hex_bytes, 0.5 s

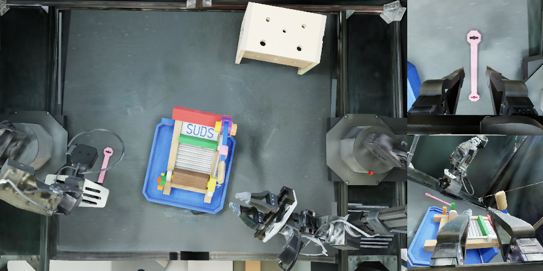R 89 659 -117, -94 -15 31, 34 -57 75, 27. L -289 790 -103, -1 100 0, -97 -1 24, 32. Camera 859, 2 100 5, 100 -2 0

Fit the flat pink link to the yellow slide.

79776D7A08497D86E890C8047FD7FF8008008007A3
